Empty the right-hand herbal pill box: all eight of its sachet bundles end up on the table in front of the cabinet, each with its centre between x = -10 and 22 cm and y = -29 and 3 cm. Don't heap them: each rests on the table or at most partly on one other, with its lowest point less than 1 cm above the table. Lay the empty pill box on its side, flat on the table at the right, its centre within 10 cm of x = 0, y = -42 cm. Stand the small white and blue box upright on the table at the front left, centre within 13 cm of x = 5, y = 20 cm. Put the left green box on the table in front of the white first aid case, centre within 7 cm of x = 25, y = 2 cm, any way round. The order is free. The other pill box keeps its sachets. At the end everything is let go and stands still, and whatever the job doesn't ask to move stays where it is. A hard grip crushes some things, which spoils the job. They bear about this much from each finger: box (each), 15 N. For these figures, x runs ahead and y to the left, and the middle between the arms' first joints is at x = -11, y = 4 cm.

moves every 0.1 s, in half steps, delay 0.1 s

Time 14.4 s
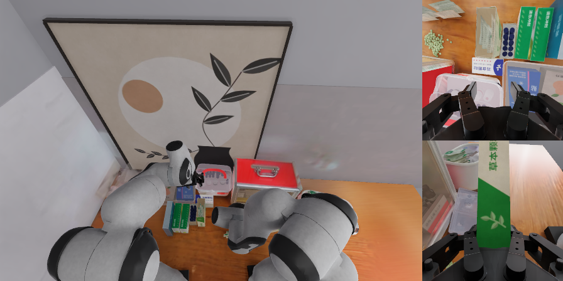C549 R575753326582557504505499400040e560614276 L480733369517598497402518503056e450614267

R511462503 L513512513501518497500
R504488499 L502502506502508499500
R503496497
hold
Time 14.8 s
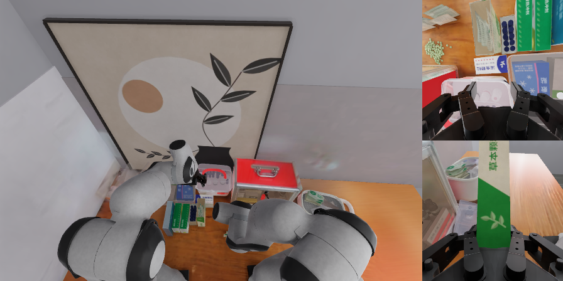C549 R576748326583556503504500400040e563614268 L482734371518598496402519510056e451614271

hold
hold
hold
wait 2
R507494502502516506500 L514516498
